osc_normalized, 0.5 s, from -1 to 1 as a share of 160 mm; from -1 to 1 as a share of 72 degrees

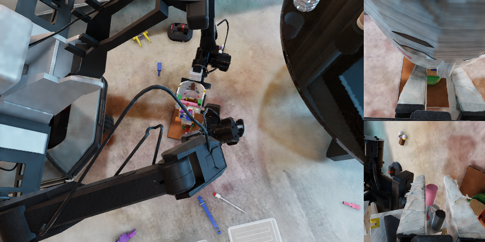R 419 8 197, 34 72 -61, 1 -65 -76, 17. L 331 61 147, -22 -90 -38, -97 24 1, 24. Camera 298 -308 987, 0 33 -94, 100 0 0

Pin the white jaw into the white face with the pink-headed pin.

[0.003, 0.008, -0.008, -0.104, -0.018, 0.162, 0.65, 0.000, 0.000, 0.000, 0.000, 0.000, 0.000, 1.00]
